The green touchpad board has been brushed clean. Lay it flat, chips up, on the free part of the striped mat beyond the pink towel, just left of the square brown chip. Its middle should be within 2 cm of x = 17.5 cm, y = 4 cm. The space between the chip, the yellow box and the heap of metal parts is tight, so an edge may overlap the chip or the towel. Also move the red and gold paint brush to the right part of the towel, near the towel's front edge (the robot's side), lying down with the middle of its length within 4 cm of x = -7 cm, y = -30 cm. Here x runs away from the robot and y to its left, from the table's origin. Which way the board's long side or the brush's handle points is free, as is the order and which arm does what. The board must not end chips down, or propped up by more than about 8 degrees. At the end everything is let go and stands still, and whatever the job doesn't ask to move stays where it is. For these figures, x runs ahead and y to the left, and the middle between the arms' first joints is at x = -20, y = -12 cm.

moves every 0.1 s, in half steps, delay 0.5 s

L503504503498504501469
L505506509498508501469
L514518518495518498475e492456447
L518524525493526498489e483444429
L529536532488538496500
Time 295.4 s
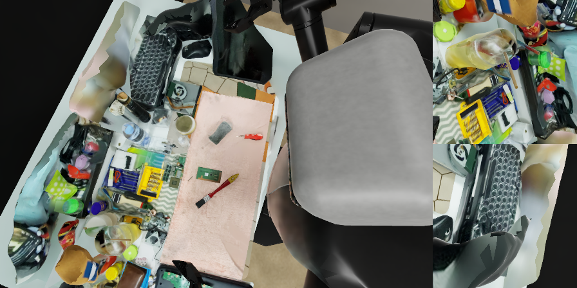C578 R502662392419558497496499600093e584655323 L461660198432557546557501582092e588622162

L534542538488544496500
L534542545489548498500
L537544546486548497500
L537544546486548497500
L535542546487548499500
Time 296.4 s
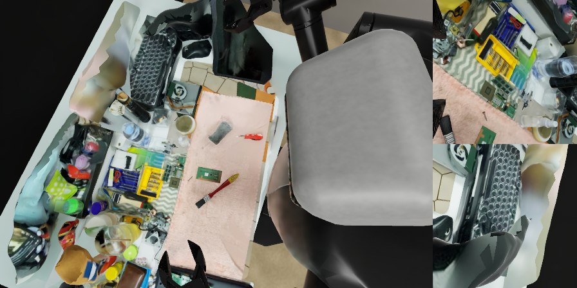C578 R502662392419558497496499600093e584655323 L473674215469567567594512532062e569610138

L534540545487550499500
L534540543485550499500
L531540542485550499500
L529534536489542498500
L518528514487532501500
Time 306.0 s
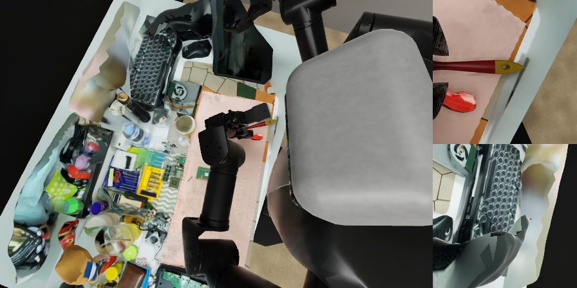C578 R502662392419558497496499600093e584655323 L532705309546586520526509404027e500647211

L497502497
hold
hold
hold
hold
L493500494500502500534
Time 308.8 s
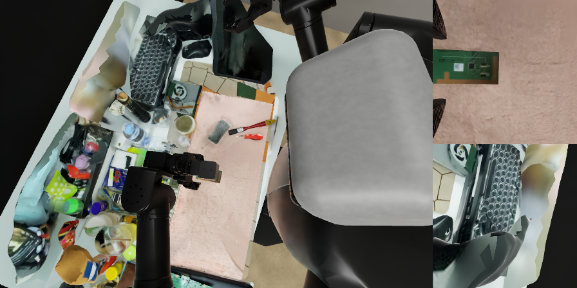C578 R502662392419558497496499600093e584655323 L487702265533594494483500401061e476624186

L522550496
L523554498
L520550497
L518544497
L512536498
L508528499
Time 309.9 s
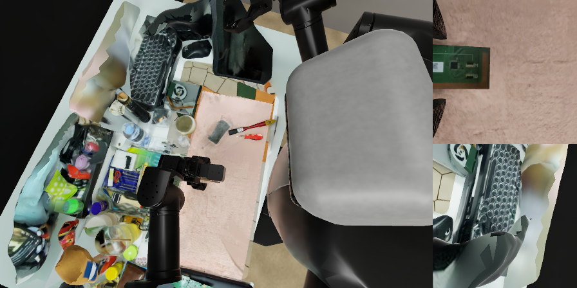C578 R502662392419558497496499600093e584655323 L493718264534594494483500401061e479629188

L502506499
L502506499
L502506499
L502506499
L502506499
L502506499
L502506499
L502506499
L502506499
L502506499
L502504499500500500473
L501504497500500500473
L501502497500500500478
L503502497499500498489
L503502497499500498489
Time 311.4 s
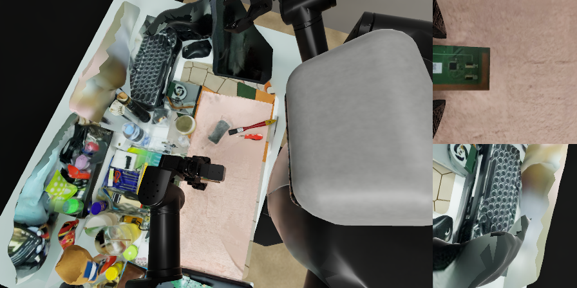C578 R502662392419558497496499600093e584655323 L493718265534594494483500401063e479629188

L503502497500500500489
L501502497
hold
L499504498
hold
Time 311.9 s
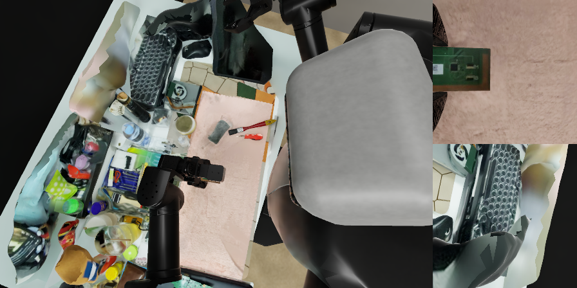C578 R502662392419558497496499600093e584655323 L493717264534594494483501402047e479629188

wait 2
L502492499
L502482499
L497462499500498500490
L494448500500496500490
L484450498500486500490
L478456493502478499490
L468474483503468501490
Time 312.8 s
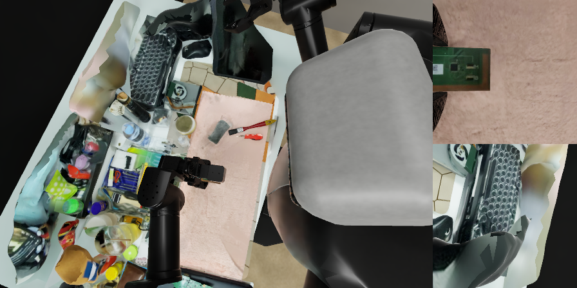C578 R502662392419558497496499600093e584655323 L493716264534594494482500402047e479628186

L466488479500460500490
L464496473499456498490
L461496476502454499490
L459496473500454500490
L459494473500454500490
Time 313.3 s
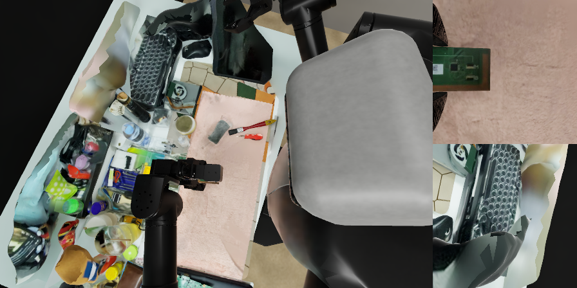C578 R502662392419558497496499600093e584655323 L489706262534594500499500400047e479626179

L460494475502452499490
L460496475502452499490
L460496475500454500490
L460496475500454500490
L460496475502454499490e526504473
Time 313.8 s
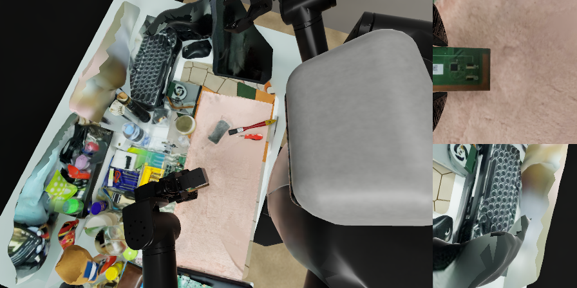C578 R502662392419558497496499600093e584655323 L478706255531594514541500409047e483623167

L459498473502452499490e527506475
L461502476502452499490
L461504476500456500490
L469506482500464500490
L473508487502470499490
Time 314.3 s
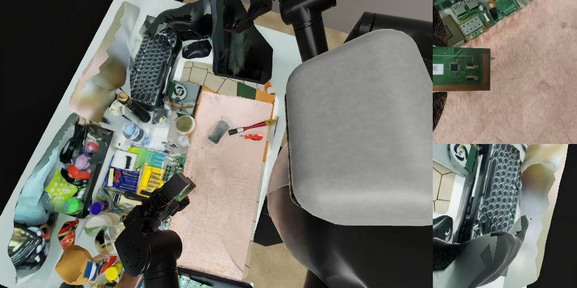C578 R502662392419558497496499600093e584655323 L467706248522594526576500435047e488622158

L484506491502480499490
L490506495502488499490
L497502503501494497490
hold
L500496506
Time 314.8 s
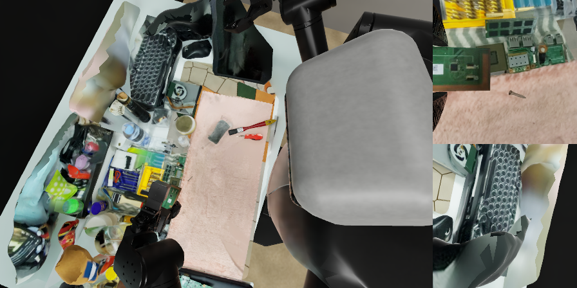C578 R502662392419558497496499600093e584655323 L457709242511594532595500468047e493623155

L500494504
L500494504
L500496504
hold
hold
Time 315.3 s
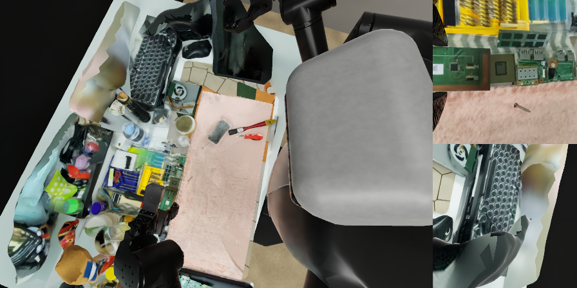C578 R502662392419558497496499600093e584655323 L456710241509594533596500473047e494624154

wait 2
L500510500
L498520501
L499528498
L500530496
L500526496
L499522498
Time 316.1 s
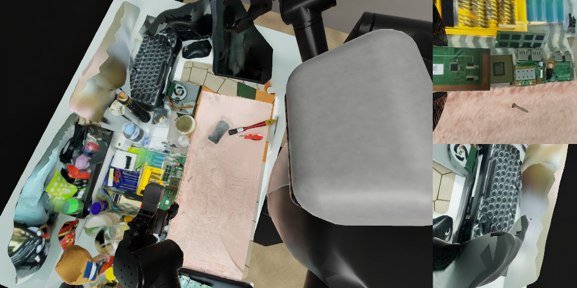C578 R502662392419558497496499600093e584655323 L456710242510594533596500473047e494624155

L501514497
L501510497
L501506497
L501504497
L501504497
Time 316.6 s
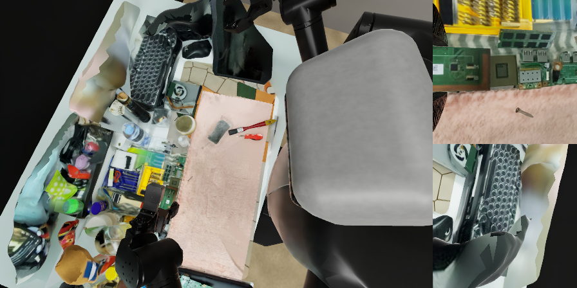C578 R502662392419558497496499600093e584655323 L455715242510594534596500473047e494626156

L501504497
hold
hold
hold
hold
L500500500500500500514
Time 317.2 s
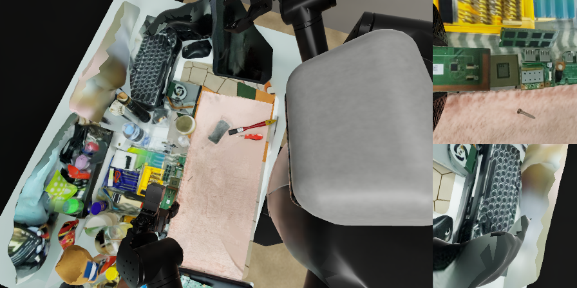C578 R502662392419558497496499600093e584655323 L455716242510594533596500473047e495626156

L500500500500500500510
L500486500500500500507
L500472500
L499446498
L499428496
L507420478
L516420459
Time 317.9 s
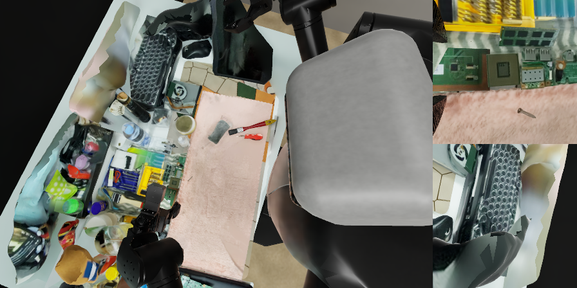C578 R502662392419558497496499600093e584655323 L456716241510594533596500473056e495625155

L519438454
L517456461
L511478479
L502492493
hold
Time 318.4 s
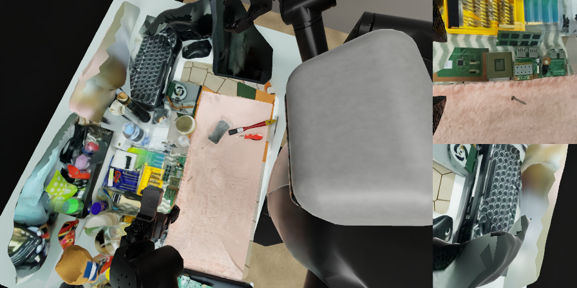C578 R502662392419558497496499600093e584655323 L458699237510594534596500473056e495619150

hold
hold
hold
hold
hold
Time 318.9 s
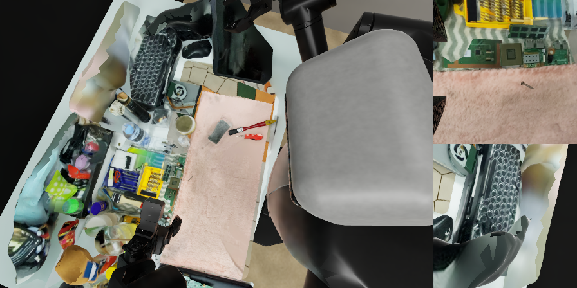C578 R502662392419558497496499600093e584655323 L460694232509594533596500473056e497612144

hold
hold
hold
hold
hold
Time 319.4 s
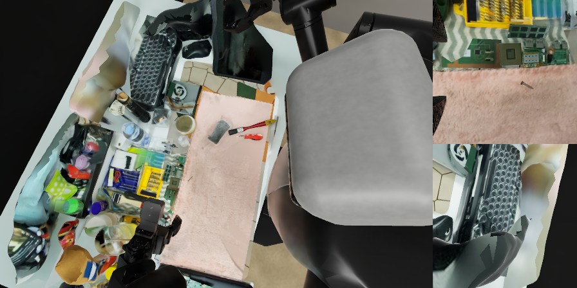C578 R502662392419558497496499600093e584655323 L460694232510594533596500473056e497612144

hold
hold
hold
hold
hold
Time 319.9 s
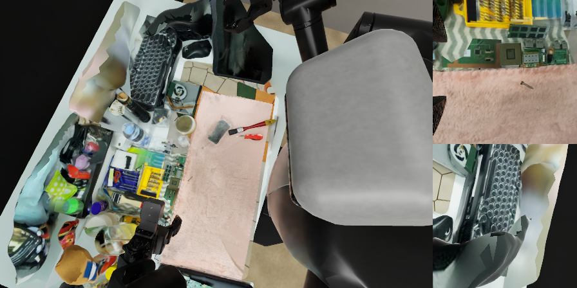C578 R502662392419558497496499600093e584655323 L460694232510594533596500473056e497612144

done
